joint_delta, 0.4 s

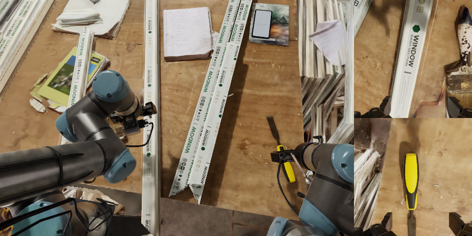R joints 71 -90 163 -180 -79 -33, 331 -267 98, 33 9 -94, -27 96 0, 87. L joints 50 -90 144 -149 -81 -62, 378 258 125, 16 6 -98, -38 92 0, 88. Camera 73 -2 866, 40 15 -91, 16 -98 -9

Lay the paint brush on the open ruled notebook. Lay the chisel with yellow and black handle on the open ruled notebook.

R454571521415513453501 L500372682459505420500
